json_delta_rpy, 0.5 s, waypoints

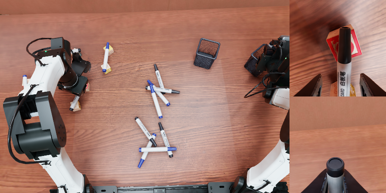R 491 -413 111, 93 -12 -34, -13 -99 -1, 14. L 377 301 55, 1 1 -100, -39 -92 -1, 40. Camera 29 32 896, 35 2 -94, -3 -100 -3

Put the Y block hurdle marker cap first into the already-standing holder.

{"right": {"position": {"x": 1.1, "y": 2.8, "z": 1.5}, "rotation": {"roll": -0.5, "pitch": -0.5, "yaw": 0.5}, "grip": 0.08}, "left": {"position": {"x": -6.4, "y": -0.2, "z": -12.1}, "rotation": {"roll": -0.1, "pitch": 2.0, "yaw": 0.5}}}
